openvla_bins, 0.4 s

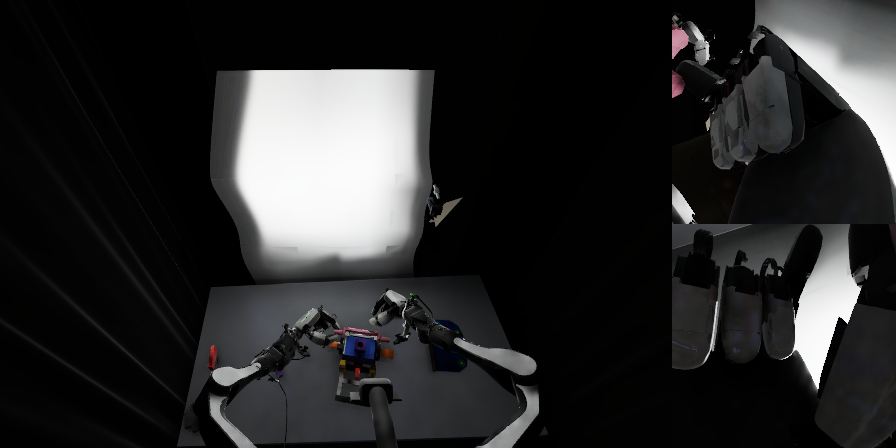R 136 336 1165, -89 29 35, -18 49 -86, 22, tips 30 100 75, 33 51 79, 25 75 10, 40 75 -2, 55 74 -17. L 3 382 1137, 95 -8 -29, 17 -67 72, 15, tips 35 -94 68, 35 -51 69, 16 -73 11, 31 -72 -3, 44 -72 -18. Camera 1193, -2 -71 -71

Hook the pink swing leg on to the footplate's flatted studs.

128 128 128 128 128 128 76 128 128 128 128 128 128 128 128 128 128 128 128 128 128 128 128 128 128 128 128 128 0 128 128 128 128 128 128 128 128 128 128 128 128 128 128 128
